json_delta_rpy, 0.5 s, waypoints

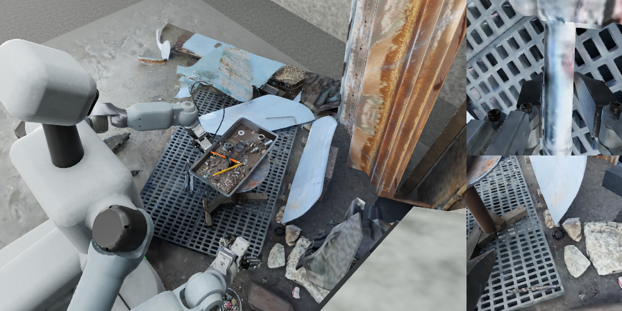R 303 -329 364, 79 22 -57, 26 -97 -2, 101. L 568 219 81, 23 -12 -97, -97 6 -24, 25. Camera -64 -626 1466, 41 43 -80, 74 -67 2

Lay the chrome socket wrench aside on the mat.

{"left": {"position": {"x": -42.2, "y": 185.9, "z": -0.7}, "rotation": {"roll": -0.1, "pitch": -1.4, "yaw": 17.0}, "grip": 0.00}}
